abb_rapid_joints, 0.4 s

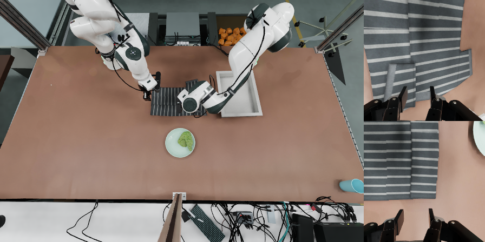R joints 19 2 23 -136 -5 141 -46, 387 -189 161, 8 1 -100, 100 2 8, 45. L joints -20 42 -29 -91 4 104 42, 386 99 84, -47 10 -88, -88 -2 47, 40. Camera 859 32 1055, -33 -1 -95, -1 100 -1
T_ROB_R: MoveAbsJ [18.9,1.6,22.5,-136.1,-4.8,140.8,-45.7], vmax, fine, tool0;
T_ROB_R: g_MoveTo 44.7;
T_ROB_L: MoveAbsJ [-19.7,42.4,-29.2,-91.0,4.2,103.7,42.3], vmax, fine, tool0;
T_ROB_L: g_MoveTo 39.8;

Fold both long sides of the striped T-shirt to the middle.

T_ROB_R: MoveAbsJ [19.4,-0.6,23.6,-138.7,-3.8,141.5,-44.8], vmax, fine, tool0;
T_ROB_R: g_MoveTo 40.1;
T_ROB_L: MoveAbsJ [-19.5,41.6,-29.5,-88.9,3.8,100.9,42.3], vmax, fine, tool0;
T_ROB_L: g_MoveTo 39.3;
